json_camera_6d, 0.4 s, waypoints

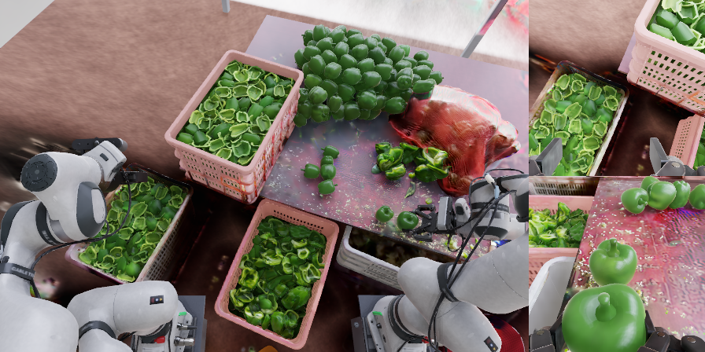R 543 176 1201, -74 5 67, 34 -83 44, 72. L -395 9 908, 3 4 100, 100 -3 -3, 89. Camera 1186, -1 -48 -88
{"right": {"position": [0.543, 0.176, 1.201], "rotation": [-0.573, -0.557, -0.601, 0.342, -0.829, 0.442], "gripper": 0.072}, "left": {"position": [-0.395, 0.009, 0.908], "rotation": [-0.031, -0.999, 0.037, 0.999, -0.032, -0.026], "gripper": 0.089}}

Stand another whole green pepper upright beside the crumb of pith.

{"right": {"position": [0.545, 0.179, 1.208], "rotation": [-0.571, -0.562, -0.598, 0.349, -0.826, 0.443], "gripper": 0.089}, "left": {"position": [-0.395, 0.009, 0.908], "rotation": [-0.030, -0.999, 0.037, 0.999, -0.031, -0.026], "gripper": 0.089}}
